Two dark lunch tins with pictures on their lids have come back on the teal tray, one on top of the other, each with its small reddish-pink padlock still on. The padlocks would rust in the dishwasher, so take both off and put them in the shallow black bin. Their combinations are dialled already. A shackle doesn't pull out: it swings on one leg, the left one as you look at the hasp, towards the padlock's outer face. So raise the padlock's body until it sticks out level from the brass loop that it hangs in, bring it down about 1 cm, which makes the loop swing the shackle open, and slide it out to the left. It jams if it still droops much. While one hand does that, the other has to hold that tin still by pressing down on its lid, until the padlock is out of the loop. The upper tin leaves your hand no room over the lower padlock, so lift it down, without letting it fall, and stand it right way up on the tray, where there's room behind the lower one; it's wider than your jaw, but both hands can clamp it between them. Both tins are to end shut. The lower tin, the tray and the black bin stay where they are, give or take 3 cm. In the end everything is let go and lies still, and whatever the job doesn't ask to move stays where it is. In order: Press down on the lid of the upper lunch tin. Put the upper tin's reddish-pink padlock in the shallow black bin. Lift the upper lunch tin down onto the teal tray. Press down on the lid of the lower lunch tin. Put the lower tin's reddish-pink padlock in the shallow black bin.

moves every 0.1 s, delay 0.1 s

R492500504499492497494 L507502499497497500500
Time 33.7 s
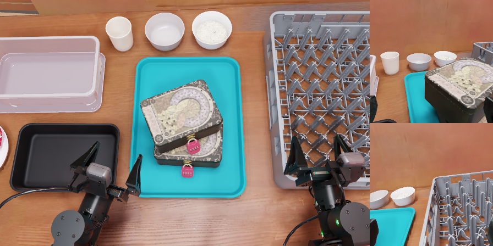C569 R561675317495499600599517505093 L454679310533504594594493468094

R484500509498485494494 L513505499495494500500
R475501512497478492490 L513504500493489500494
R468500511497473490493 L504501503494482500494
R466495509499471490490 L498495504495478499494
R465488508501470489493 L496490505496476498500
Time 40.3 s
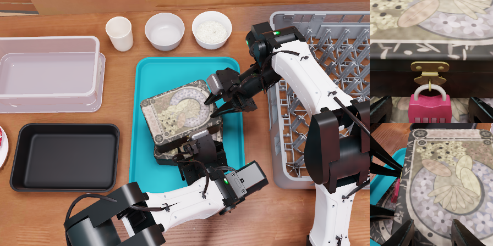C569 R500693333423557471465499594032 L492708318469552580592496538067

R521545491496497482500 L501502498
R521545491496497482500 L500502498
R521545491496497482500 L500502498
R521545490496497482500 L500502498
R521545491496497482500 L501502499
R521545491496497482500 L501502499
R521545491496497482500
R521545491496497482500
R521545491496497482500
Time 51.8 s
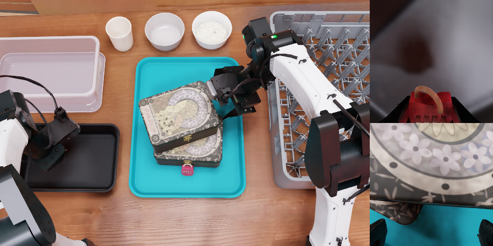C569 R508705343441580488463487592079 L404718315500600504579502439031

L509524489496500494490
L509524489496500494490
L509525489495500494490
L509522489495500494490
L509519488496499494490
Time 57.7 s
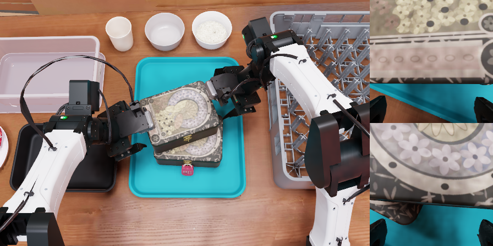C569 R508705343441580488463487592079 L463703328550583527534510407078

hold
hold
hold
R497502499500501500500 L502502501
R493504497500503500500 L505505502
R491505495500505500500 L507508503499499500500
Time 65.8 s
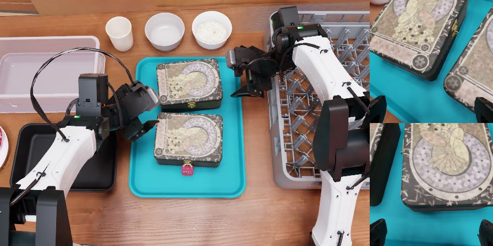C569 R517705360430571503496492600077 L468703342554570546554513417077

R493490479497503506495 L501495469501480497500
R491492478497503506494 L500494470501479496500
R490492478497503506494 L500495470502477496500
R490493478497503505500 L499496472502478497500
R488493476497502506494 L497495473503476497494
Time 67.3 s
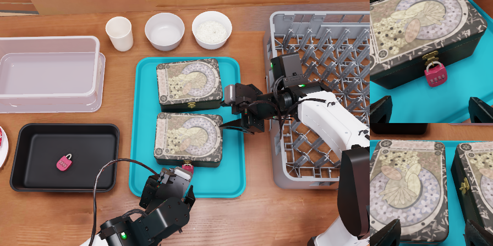C569 R508701335418557507506497600054 L484710297530563571591504459068

R494507491496501503500 L504507505509474493500
R494505492497500502500 L504498508510478493500
R494504493497500502500 L507492512510481491500
R494503495 L508491514510484491500
R495503495 L507493513509486493500
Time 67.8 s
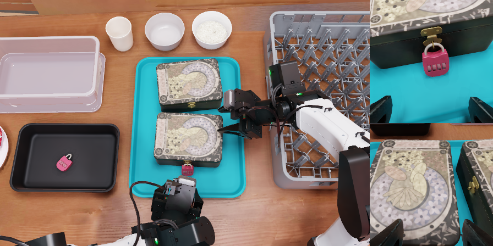C569 R507704333416554507508499600050 L486719295515561578598503480068

R495503495498500502500 L505493511508489495500
R495503495 L506492511508490496500
R495503495 L506492511508491496500
R495503495 L507492511508492496500
R495503496 L506493510508492497500
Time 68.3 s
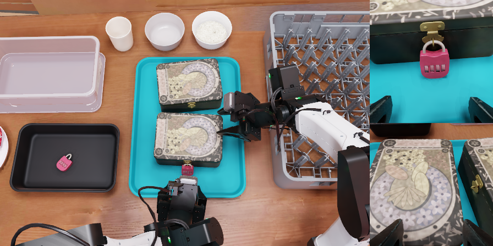C569 R507705332416553508508499600050 L487722296509559580599500489068

R495503496 L505491510507493498500
R496501497 L505488509507495498500
R496501497 L504486509507496498500
R496501497 L503487508507496499500
R496501497 L503487508507496499500
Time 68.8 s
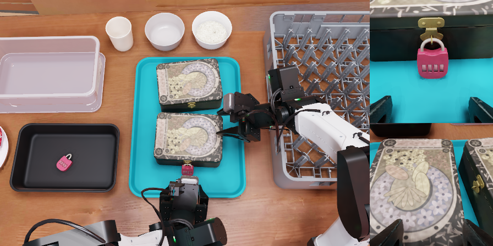C569 R507706332415553507508499600050 L488723296507559581600498492068

R497501497 L503487508507496499500
R498501498 L501489507506497500500
L499493504504498501500
L498496502
L499498501
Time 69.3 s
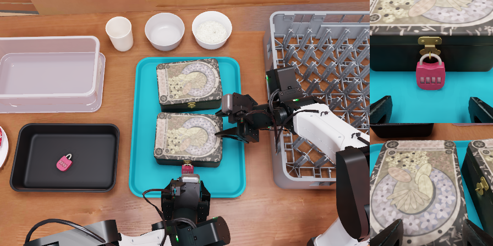C569 R506706331415553506508501600050 L489720298506554584600497495068

hold
hold
hold
R500508500501500501500 L495507499498502503500
R499515499502500501500 L489514498497504506500
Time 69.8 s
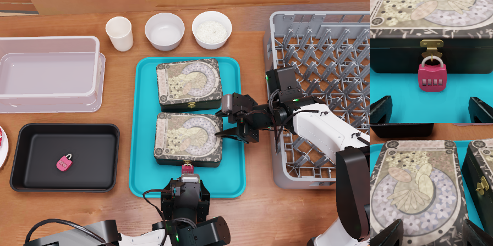C569 R506706331415553506508501600050 L489720299505553584600498495068

R502522496499501499500 L489517502497504506500
R504526495495502496500 L489521505497504507500
R508531496493504492500 L492520510498503506500
R510532497494505489500 L492519511498503505500
R510530498495504489500 L491516507497503506500
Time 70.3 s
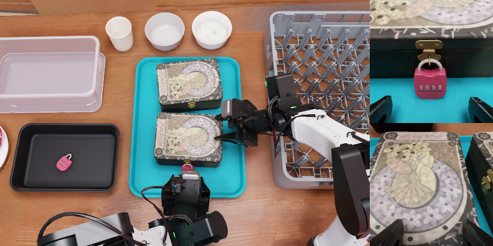C569 R506710330415552508509499600050 L489723302507552585600497493068

R512534496495504488500 L492514505497503505500
R514538496494505486500 L495512505498502503500
R516542495493505484500 L495512505498502503500
R517544494493506483500 L494512504497502503500
R518545494493506483500 L495510502497502502500
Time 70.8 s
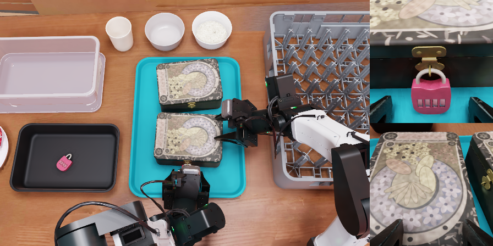C569 R506710330415552508509500600050 L489725305507551586600498493068

R518545494493506483500 L497507501498501501500
R518545494493506483500 L499504501499500499500
R518545494493506483500 L500501502499499498500
R518545494493505483500 L501499503500498497500
R518545494493505483500 L501499503500498497500
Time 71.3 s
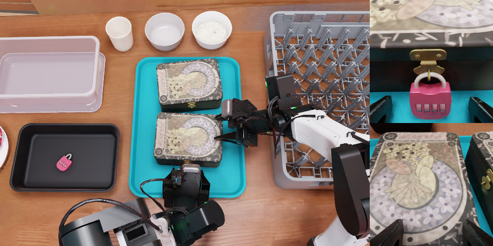C569 R506710330415552508509500600050 L490726307507550586600498493068

R518544494493505483500 L500500502
R517544495493506483500 L498501501
R517544495493506483500 L497502501
R517544495493506483500 L497502501
R518545494493505483500 L497502501
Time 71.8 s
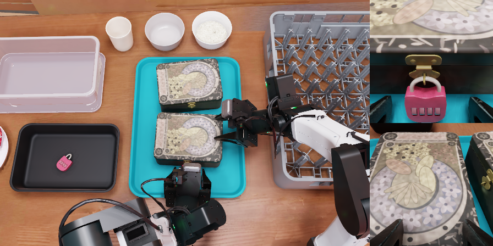C569 R506710330415552508509500600050 L490725307507550586600496494068

R518545494493505483500 L497502501
R518544495493505483500 L498502501
R517544495493506483500 L499501500
R517544495493506483500 L499501500
R517544495493506483500
R518545494493505483500
R518545494493505483500
R518544495493505483500
R517544495493506483500 L500501499500501501460
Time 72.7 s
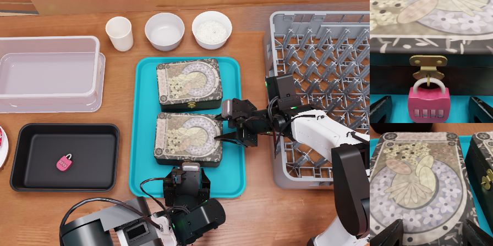C569 R506710330415552508509500600050 L490726307507550586600496495068

R517544495494506483500 L500501499500501501460
R518544495493506483500 L499501499499501501472
R518545494493505483500 L499501499499501501488
R518545494493505483500 L499501499499501501488
R518544495493505483500 L499501499499501501489
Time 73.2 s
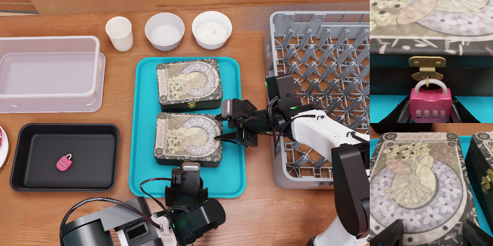C569 R506710330415552508509500600050 L490725308507550586600495495031

R517544495493506483500 L500500498498501500490
R517544495493506483500 L502499498496502498490
R517544495493505483500 L502500497494502498490
R518545494493505483500 L503500497493502497490
R517544495494505483500 L504501495491502497490
R517544495493506483500 L506501494488502497490
R518544495493506483500 L508500493485502496490
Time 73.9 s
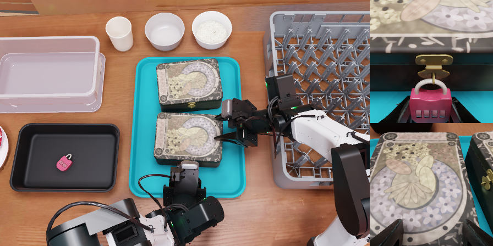C569 R506710330415552508509500600050 L489726306506556583600497494031

R518545495493506483500 L509500492483502495490
R518545494493505483500 L509500491481502494490
R518545494493505483500 L510499490479502494490
R518544495493505483500 L510499488477503495490
R518544495493506483500 L510498488477504496490
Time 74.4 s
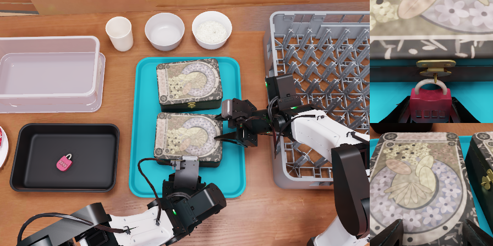C569 R506710330415552508509500600050 L488725304505571570600498494031

R517544496494506483500 L509500486475504497490
R517544495493506483500 L508503485473503498490
R518545494493505483500 L508501486473503498490
R518545494493505483500 L508500486473503497490
R518544495493506483500 L508499486474504497490
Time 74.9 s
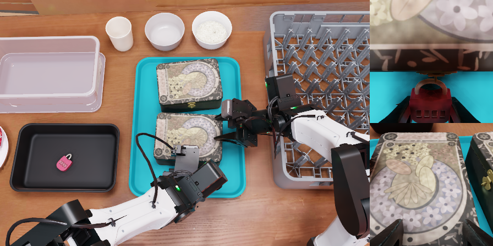C569 R505710330415552508509500600050 L488724301503590543600498496031

R518544496493506483500 L508498487474503497490
R518544495493506483500 L508497487474503497490
R518544496493506483500 L509496488474503497490
R519544496493506483500 L508495490474503497490
R519544496493506483500 L508494491475503497490
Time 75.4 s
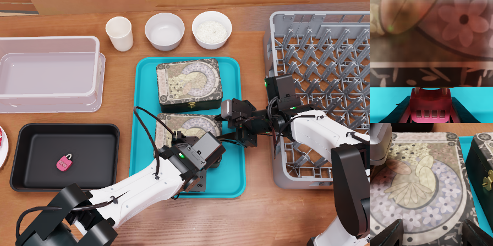C569 R505710330415551507509500600050 L488722298502599513600498497031

R519544496494506483500 L508494493478502497490
R519544496494506483500 L508494495481501497490
R519545496493506483500 L507496497486501497490
R519545495493506483500 L507497499490500498490
R519545495493506483500 L502505496494500500490
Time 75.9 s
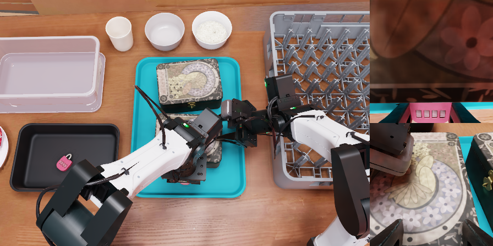C569 R505710330415551507508500600050 L488720297502599488600498497031

R519545495493506483500 L498514493496499501490
R519545495493506483500 L498516493496499501490
R519545495493506483500 L497518492496499502490
R519545495493506483500 L497515493496500501490
R519545495493506483500 L497513493496500501490
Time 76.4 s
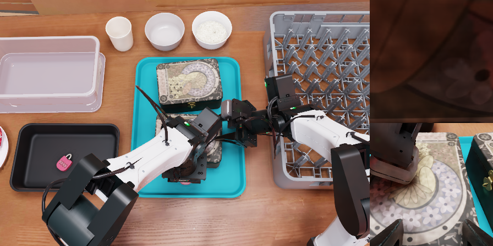C569 R505710329415551507508500600050 L488723297501599486600498497031

R519545495493506483500 L496505495
R519545495493506483500 L492502494498501500490
R519545495493506483500 L488500494
R519545495493506483500 L484498494497501501490
R519545495493506483500 L481497494
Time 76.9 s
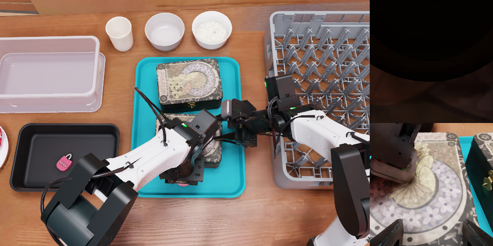C569 R505710329415551507508500600050 L486724297501599486600498496031

R519545495493506483500 L482496494
R519545495493506483500 L484495494
R519545495493506483500 L492496498500499499490
R519545495493506483500 L499496501
R519545495493506483500 L503496504501498499490
